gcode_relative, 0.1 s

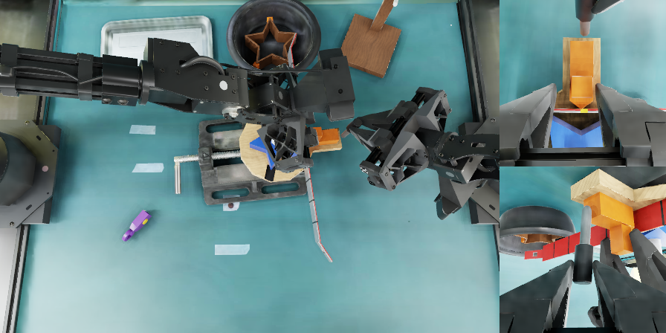R 47 -157 144, 43 57 -70, -77 63 4, 13. L 52 -88 109, 6 -55 -83, -99 -12 1, 31. Camera -139 0 674, 23 2 -97, 0 -100 -2

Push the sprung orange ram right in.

T1 G91 G1 X-0.4 Y-0.3 Z0.1 A0.0 B0.0 C0.0 S0.0
T2 G91 G1 X0.0 Y0.0 Z0.0 A0.0 B0.0 C0.0 S32.1
